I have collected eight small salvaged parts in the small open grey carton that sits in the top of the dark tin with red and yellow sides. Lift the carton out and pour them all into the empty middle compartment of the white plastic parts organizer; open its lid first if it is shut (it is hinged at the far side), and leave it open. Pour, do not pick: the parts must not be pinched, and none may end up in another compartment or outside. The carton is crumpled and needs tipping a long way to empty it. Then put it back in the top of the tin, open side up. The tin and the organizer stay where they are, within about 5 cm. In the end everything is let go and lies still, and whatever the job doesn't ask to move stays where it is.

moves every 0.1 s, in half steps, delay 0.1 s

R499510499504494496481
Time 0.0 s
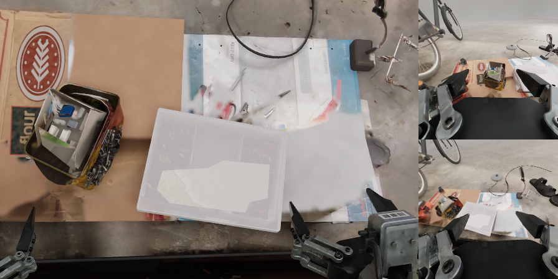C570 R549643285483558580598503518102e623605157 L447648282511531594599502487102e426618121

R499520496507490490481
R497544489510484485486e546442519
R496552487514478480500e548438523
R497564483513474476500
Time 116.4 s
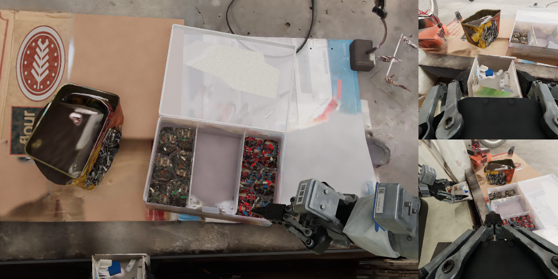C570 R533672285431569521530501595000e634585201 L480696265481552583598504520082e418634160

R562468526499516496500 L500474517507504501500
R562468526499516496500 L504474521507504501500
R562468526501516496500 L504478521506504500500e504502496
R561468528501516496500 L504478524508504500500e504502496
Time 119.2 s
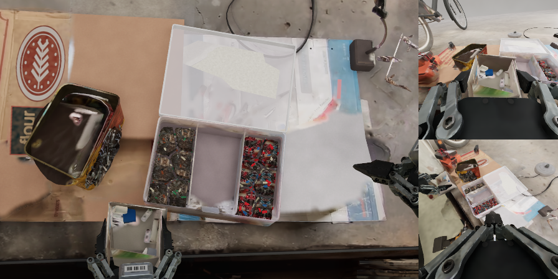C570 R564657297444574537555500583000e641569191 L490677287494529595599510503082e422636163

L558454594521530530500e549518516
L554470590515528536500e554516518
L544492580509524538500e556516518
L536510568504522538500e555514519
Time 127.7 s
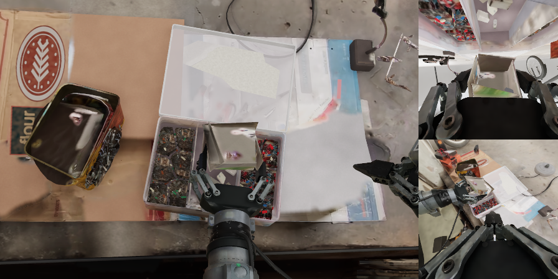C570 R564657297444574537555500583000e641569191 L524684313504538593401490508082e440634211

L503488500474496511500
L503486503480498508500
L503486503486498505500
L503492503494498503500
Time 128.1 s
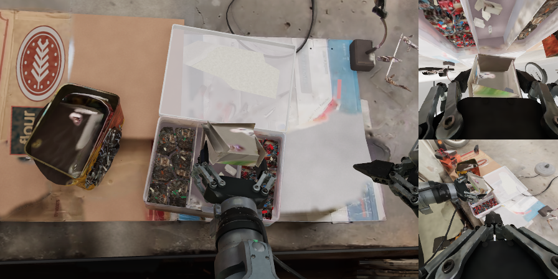C570 R564657297444574537555500583000e641569191 L523684312498552585402483508082e441633214

L506492503
L501496501
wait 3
L503500500493500499500
L506500497486500494500
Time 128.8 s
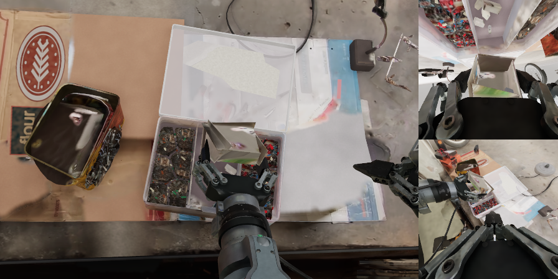C570 R564657297444574537555500583000e641569191 L524684312498554584402483508082e442633215

L510498496476500490500
L511498494470500487500
L510496499469496486500
L510498499470494484500e508488526
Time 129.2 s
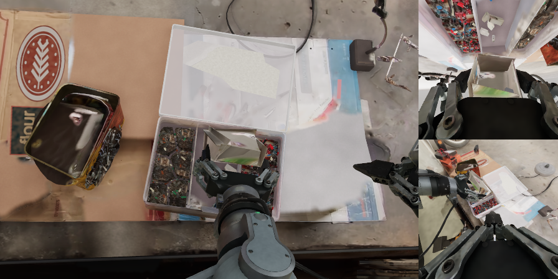C570 R564657297444574537555500583000e641569191 L525685311502570571401493510082e443632217

L508500500470490484500e507482533
L504500504472490486500
L504500504472486486500
L500502503473484484500e507480533
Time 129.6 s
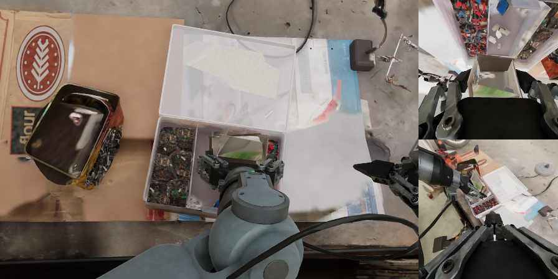C570 R564657297444574537555500583000e641569191 L526686310506583555400505502082e445630221

L501498507476480481500e500476540
L491492514482476484500
L498490510483474483500
L501490507483472483500e501484524
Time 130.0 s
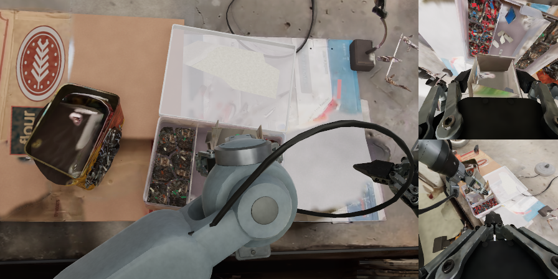C570 R564657297444574537555500583000e641569191 L527685311509590543403517485082e447627226

L499492507486470483500e493478530
L491490514489470486500
L494494508490470484500
L497492508489470483500e491486517
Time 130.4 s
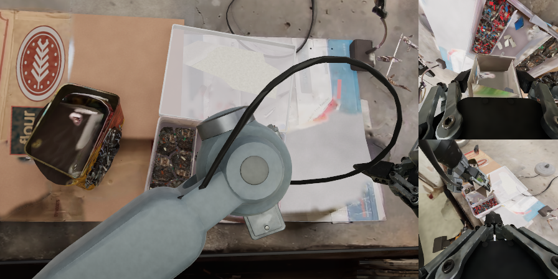C570 R564657297444574537555500583000e641569191 L526683312511592538411526463082e447624229

L499498501490476487500e481480524
L491494511496482493500
L500498503499492496500
Le493494507
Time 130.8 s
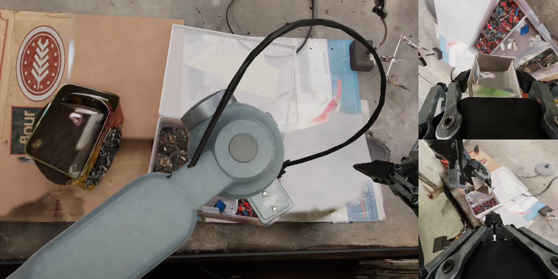C570 R564657297444574537555500583000e641569191 L526682313513593535419530450082e445622232

Le493494507
hold
hold
hold
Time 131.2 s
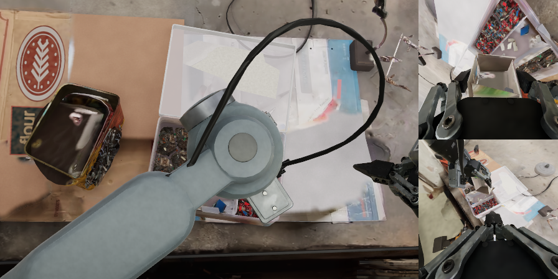C570 R564657297444574537555500583000e641569191 L526682313513593535419530450082e444622232

L500498500501492496500
L499498499501486493500
L496496499503478489500e473496501
L493494499504470484500e466494502
L492490500504468484500
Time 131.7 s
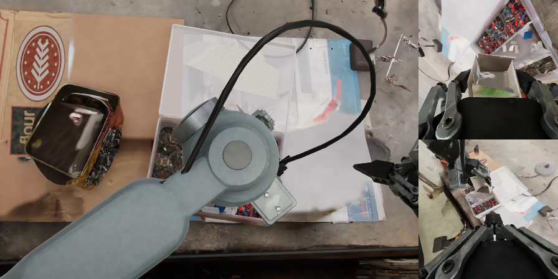C570 R564657297444574537555500583000e641569191 L525682313514591539431538438082e442623231

L499490496506468483500
L496494496506468483500e480508486
L494494494504468482500e478504488
L492492500506470483500
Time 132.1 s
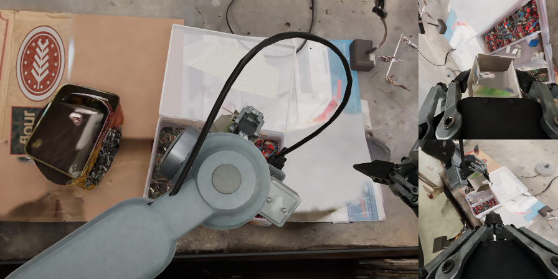C570 R564657297444574537555500583000e641569191 L523680313515587546453547426082e439625227

L499492499506470480500
L496496499506470480500
L496496499506470480500
L499496499504470479500
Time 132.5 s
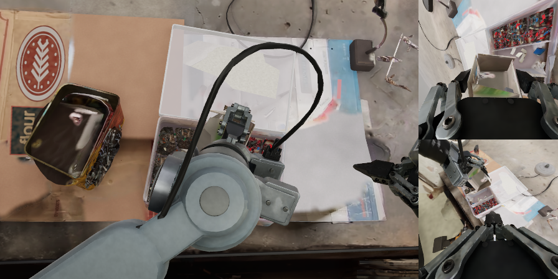C570 R564657297444574537555500583000e641569191 L522679314516583554477556420082e439629220

L500494500506470477500e535542430
L497496500507472476500e541546416
L499504493506474472500
L494504497507474470500
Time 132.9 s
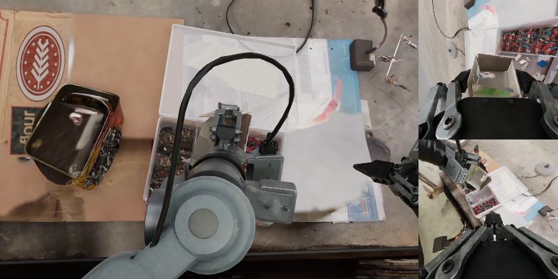C570 R564657297444574537555500583000e641569191 L522677315518576562503562422082e445636207

L499502496507476470500e539528411
L499506493507478470500
L499508493509480469500
L496508493509480469500
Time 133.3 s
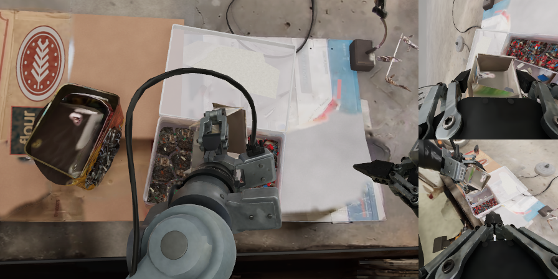C570 R564657297444574537555500583000e641569191 L522677315523567571529565429082e451641191

L497508494509482469500
L497508494509482469500
L494510494509484469500
L497512494510484468500
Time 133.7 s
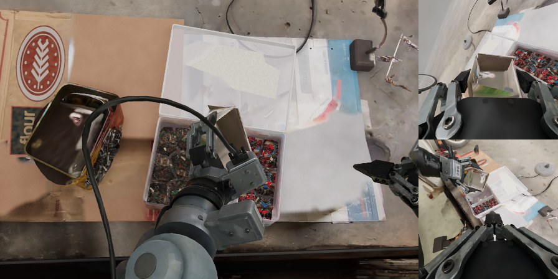C570 R564657297444574537555500583000e641569191 L522677315528555579551560439082e453642179

L494514494509482469500
L497516491509484469500e490500470
L497512494510484470500e490500476
L496516493507488479500
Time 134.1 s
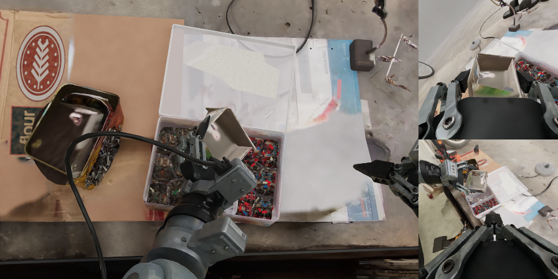C570 R564657297444574537555500583000e641569191 L521678315529541586572551452082e453642172

L503514492506492483500
L501508496502496490500e490500498
L500508497e484500507
hold
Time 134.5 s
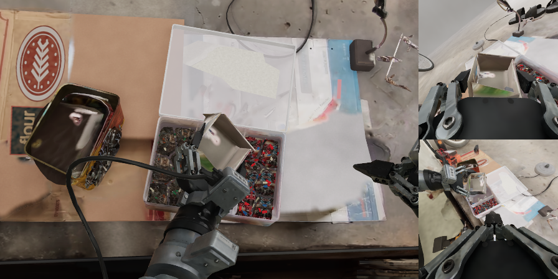C570 R564657297444574537555500583000e641569191 L521679314529538588577546455082e452642170

hold
hold
hold
R483508511494496497540
R466514519487490496540
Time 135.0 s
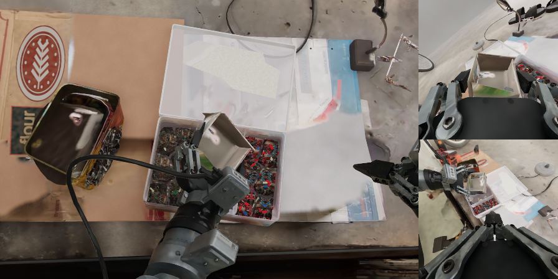C570 R563658297445576535554501584008e639572195 L521679314529537588577546455082e452642170

R446516533484484496540
R447520538483484494540
R447520538483486494540
R450520538483486494540
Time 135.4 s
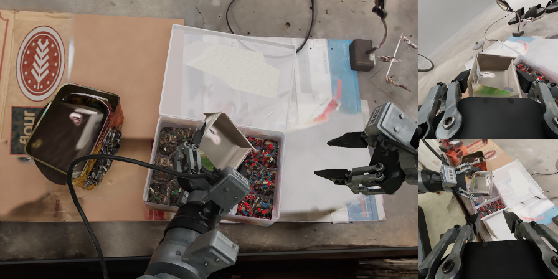C570 R552661303444581519544509589067e632581209 L521679314529537588577546455082e452642171

R447522540482484493535
R450522538483486494522e441504600
R450524538483486494511e437494595
R453530535482486493500
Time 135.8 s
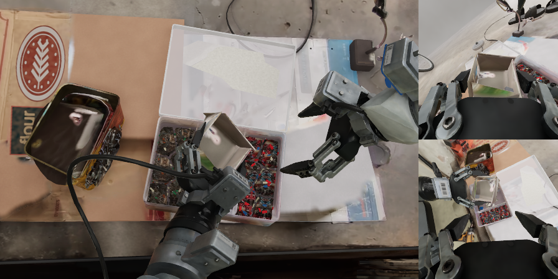C570 R540666309446584502534520592101e621584228 L521679314529537588577546455082e452642171

R452526533485486493500
R466532525489492494500
R474536517494496497500
R482536507496498499500
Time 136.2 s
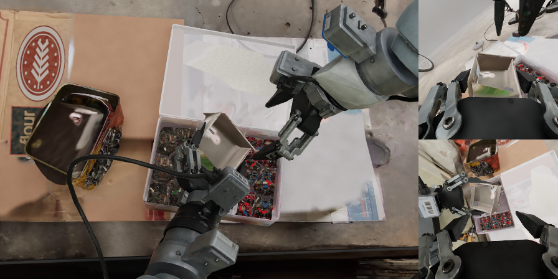C570 R531672313449586491528526593101e609585241 L521679314529537588577546455082e452642171

R484532501e479496518
R489528497e487494513
R493524499
R492518500
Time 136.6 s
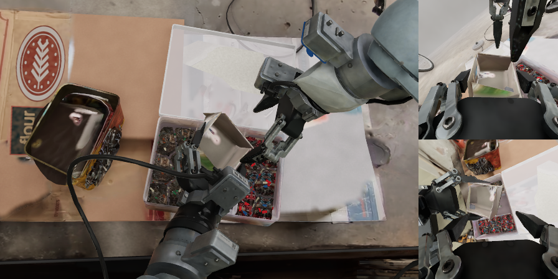C570 R528677313450586490527527592101e605586244 L521679314529537588577546455082e452642171

R492516497
R493516496
R492514497
R492514497e491494508
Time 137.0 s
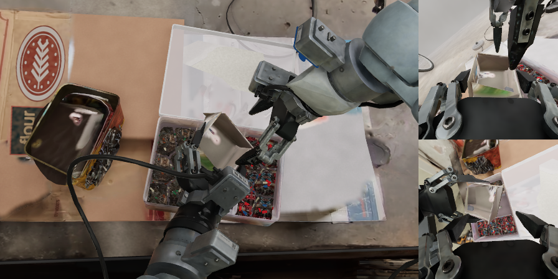C570 R527679313450586490527527592101e604586244 L521679314529537588577546455082e452642171

R493512499e493490510
R500508500
hold
hold
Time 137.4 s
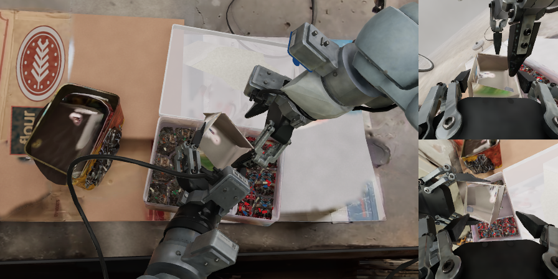C570 R526681312450586490527527592101e603586245 L521679314529537588577546455082e452642171

hold
R497504500
R494506500
R492510497
R492514494499498499500
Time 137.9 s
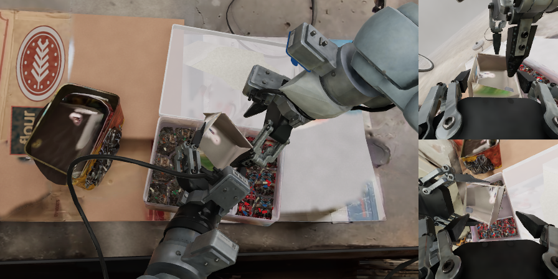C570 R525682313449586490527527592101e603586245 L521679314529537588577546455082e452642171

R494514494e493494507
R493514496
R496512499
R494510497
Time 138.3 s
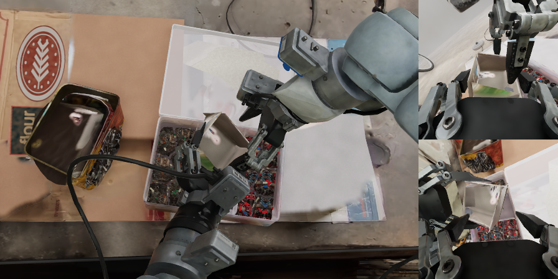C570 R524684312450586489527527592101e601586246 L521679314529537588577546455082e452642171

R494512497
R494512497
R494512500e491492508
R494510503e491490511
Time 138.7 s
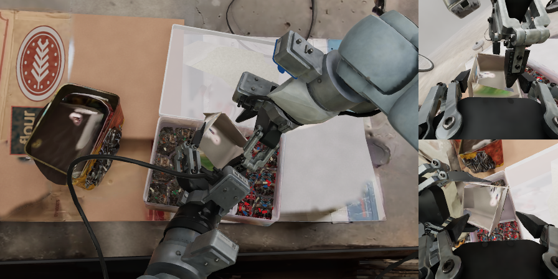C570 R522686312449586489527528592101e600586247 L521679314529537588577546455082e452642171

R500508506
R499506507
R497506506
R497506503
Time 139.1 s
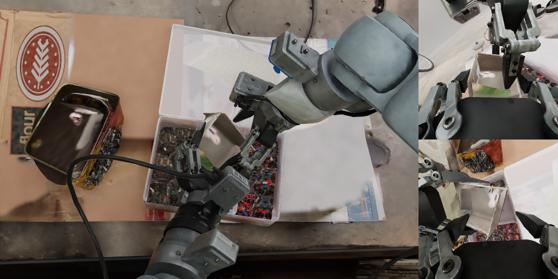C570 R522687313450586489527527592101e598585248 L521679314529537588577546455082e452642171

R497504500
hold
hold
hold
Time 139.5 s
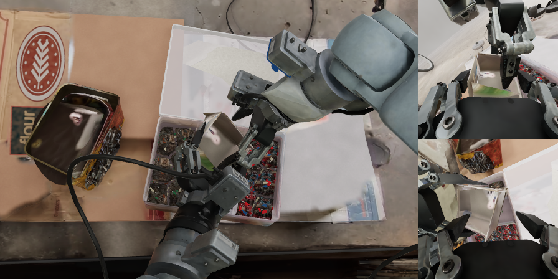C570 R521687313450586489527527592101e598585248 L521679314529537588577546455082e451642171

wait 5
R508488500
R514476503
R528454509 Le469500519
R532440510 Le459500526
R539434509503502500500
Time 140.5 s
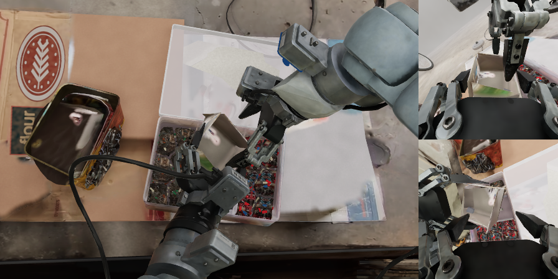C570 R526680314450586489527528592101e602582247 L521679314529537588577546455082e448642172

R540436506506502500500
R540434503e544452482 Le464498526
R521454502e526462492 L497504497e454498533
R531470489508508503500
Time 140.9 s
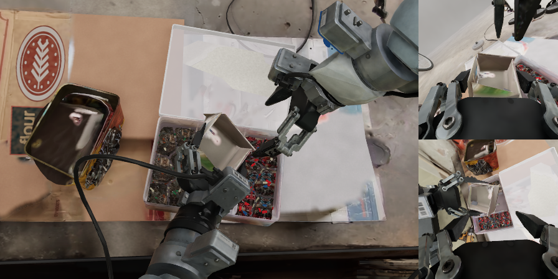C570 R534669315450586492528525592101e612575242 L521679314529537588577546455082e445642175

R546476472514514506500
R561470463517516506500
R547468460518514507500 L497502500501500504500e463496534
R544470457520516509500e572474405 L493500501504500510500e456494541
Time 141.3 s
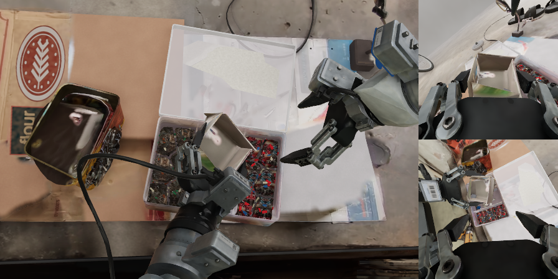C570 R545665310447584508538516591101e625571228 L521679314528537588577546456082e442642178

R547476460518516507500e562470406 L496498504505502514500
R549480455517514506500 L496502501508504517500
R547478457518514507500 L489502503511504523500
R550476460518516507500 L486506503510504524500
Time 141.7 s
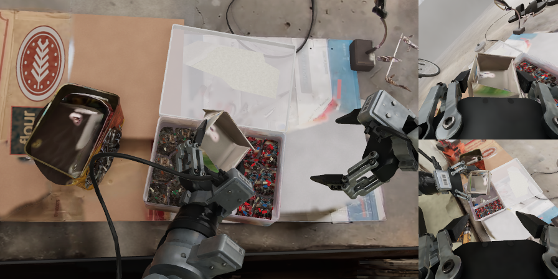C570 R557661303445580526549506587101e636566210 L520679314526535590569559457082e436641183

R541478465515514507500 L489500506511504528500e470490538
R534480469514512506500 L484500507515504533500e467490541
R519486482508506503500 L486498505517506537500
R503494492 L484504504517506537500
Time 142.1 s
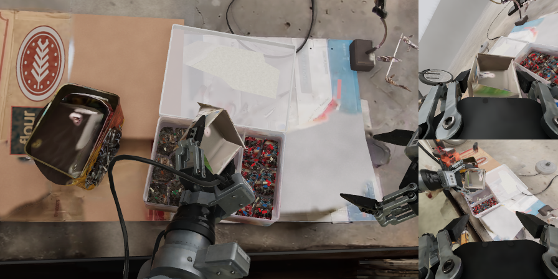C570 R565657297445575537556500583101e641562196 L518678316522532592552576461082e432639189

R493496499 L483502505515506536500
R497498500 L482504504515506536500
L486502505515506536500
L486504505515506536500
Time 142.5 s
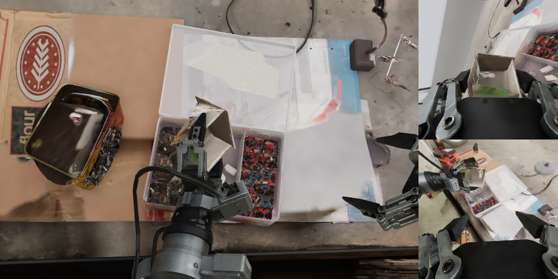C570 R564657297445575537556500583101e641561195 L515677317519526595530590469082e429638194

L487502504514508537500e491496511
L489504503515508538500e494498506
L492508500512506535500
L500510497509508535500
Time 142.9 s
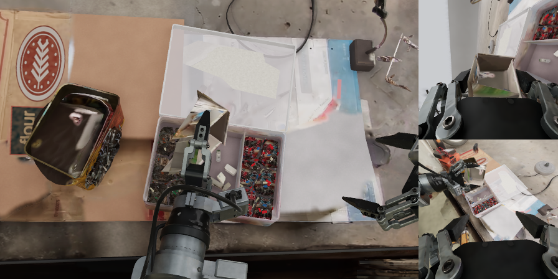C570 R564657297445575537556500583101e641561195 L514677318518521596502598478082e429637195

L504504499509506535500e520510478
L504506496510506533500e521510476
L506510494507506530500
L504510496507506530500
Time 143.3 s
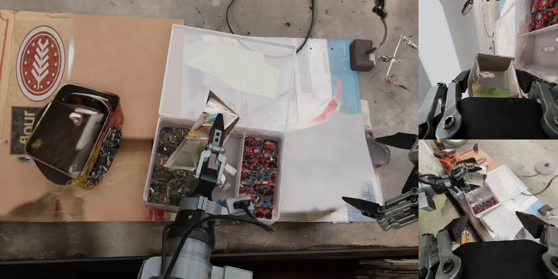C570 R564657297445575537556500583101e641561195 L516678317518519596477596485082e433639193

L510502496510506530500e510502496
L510502496510506530500e511504494
L510506493507506530500
L509506494507506530500
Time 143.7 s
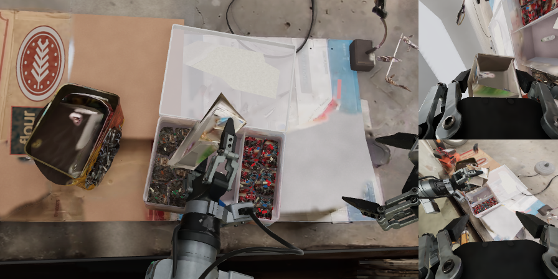C570 R564657297445575537556500583101e641561195 L518678317518517597455589492082e435639192

L511498494510508530500e506502497
L511500494510508530500e510504487
L509506492508504528500
L510504493508506528500
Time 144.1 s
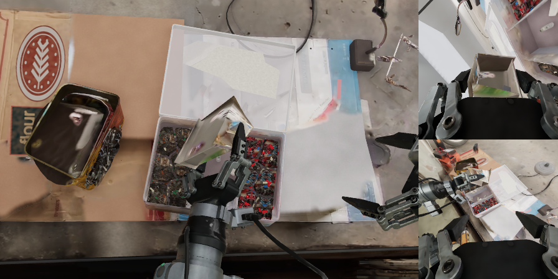C570 R564657297445575537556500583101e641561195 L520677316518515597436577500082e436640192

L516500493510508530500e509502494
L514496495510508530500e511504489
L510504490508504528500
L511500492510506530500
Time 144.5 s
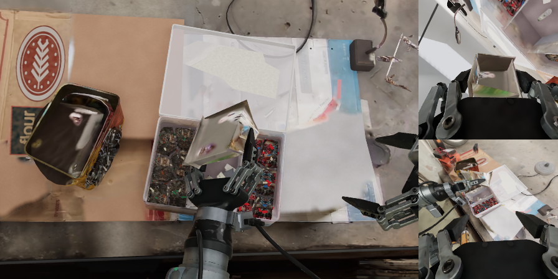C570 R564657297445575537556500583101e641561195 L522676315518512598421561507082e438640192

L517500492511508531500
L516496493511508531500e501498507
L516500493511506534500e501498507
L516500490511506534500
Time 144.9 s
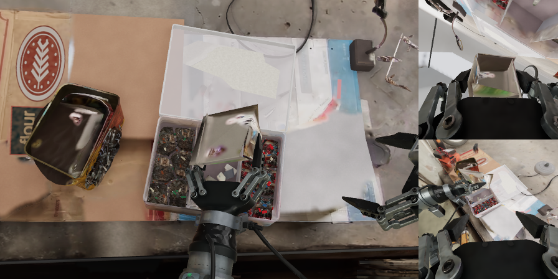C570 R564657297445575537556500583101e641561195 L524674314518508598409539513082e439640193

L517502492508506528500
L511502494505506520500
L509504497501504510500e487492524
L506506497e487494521
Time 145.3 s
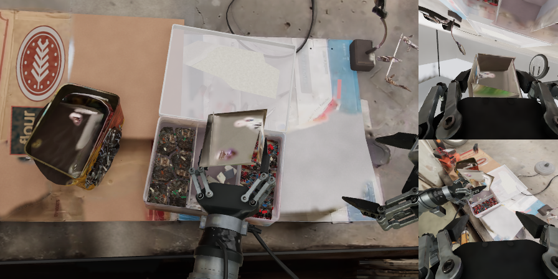C570 R564657297445575537556500583101e641561195 L526673313518506598404524516082e439639195

L506504497
L503508497
L503508497
L501504499
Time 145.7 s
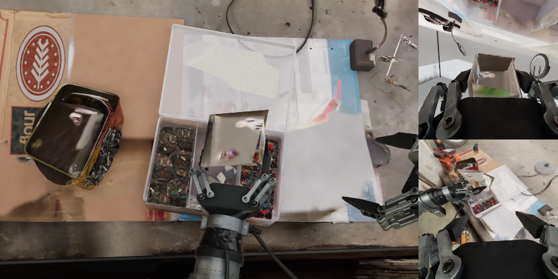C570 R564657297445575537556500583101e641561195 L526674313519507598404524517082e438639197

hold
hold
hold
hold
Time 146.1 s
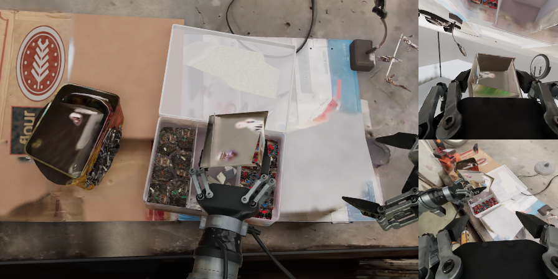C570 R564657297445575537556500583101e641561195 L527674313520507598404524517082e437639197

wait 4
L494498500499500493500
L490494501496500484500
L480490503493498473500
L476484501491496465500
L473482501491496462500
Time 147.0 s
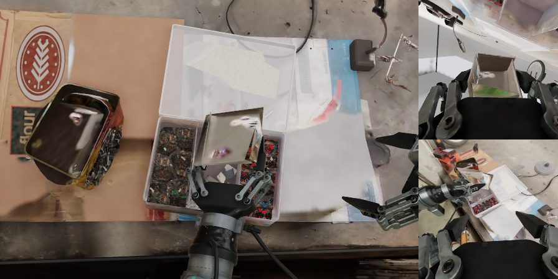C570 R564657297445575537556500583101e641561195 L524672314520508598410541515082e435639195

L476482501491498462500
L472484503489498463500
L470484504491496465500e495506458
L470482504491494465500e503508449
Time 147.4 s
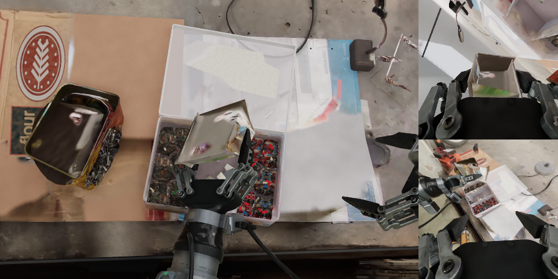C570 R564657297445575537556500583101e641561195 L519669314521509597424565511082e431639191

L467490501488494462500
L466490502488494462500
L463490505488494465500e502504456
L463492505488494465500e506504452
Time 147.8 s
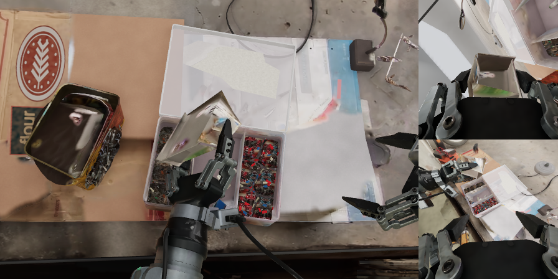C570 R564657297445575537556500583101e641561195 L513667315521512597444583501082e431639183

L459494507486494463500
L459496507486494463500
L456494507488494465500
L458496505486494466500
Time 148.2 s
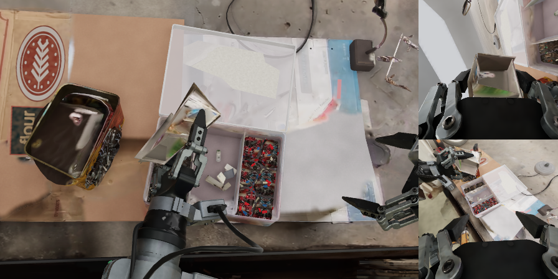C570 R564657297445575537556500583101e641561195 L505666316521517596469595490082e430640176

L456498507485492464500e500500472
L457496508485492464500
L459496507486494466500
L457494508488494465500
